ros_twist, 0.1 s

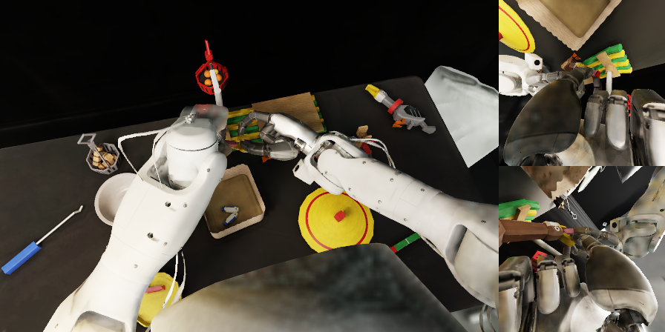R 546 -21 124, 7 96 -28, -100 7 -1, 13, tips -50 -80 196, -48 -102 197, -28 -75 100, -8 -78 94, 10 -86 82. L 549 15 120, 6 -14 -99, 99 12 5, 7, tips -42 87 190, -42 102 190, -26 77 97, -6 80 93, 13 86 84. Camera 180 34 788, 41 -8 -91, -20 -98 0

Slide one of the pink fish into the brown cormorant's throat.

right_twist: {linear: {x: 0.000, y: 0.000, z: 0.000}, angular: {x: 0.00, y: 0.00, z: 0.00}}
right_gripper: {position: 0.000}
right_thumb: {thumb_x: 0.000, thumb_y: 0.000, thumb_z: 0.000}
right_index: {index_x: 0.000, index_y: 0.000, index_z: 0.000}
right_middle: {middle_x: 0.000, middle_y: 0.000, middle_z: 0.000}
right_ring: {ring_x: 0.000, ring_y: 0.000, ring_z: 0.000}
right_little: {little_x: 0.000, little_y: 0.000, little_z: 0.000}
left_twist: {linear: {x: 0.000, y: -0.008, z: -0.014}, angular: {x: 0.01, y: -0.07, z: 0.10}}
left_gripper: {position: 0.000}
left_thumb: {thumb_x: 0.000, thumb_y: 0.000, thumb_z: 0.000}
left_index: {index_x: 0.000, index_y: 0.000, index_z: 0.000}
left_middle: {middle_x: 0.000, middle_y: 0.000, middle_z: 0.000}
left_ring: {ring_x: 0.000, ring_y: 0.000, ring_z: 0.000}
left_little: {little_x: 0.000, little_y: 0.000, little_z: 0.000}
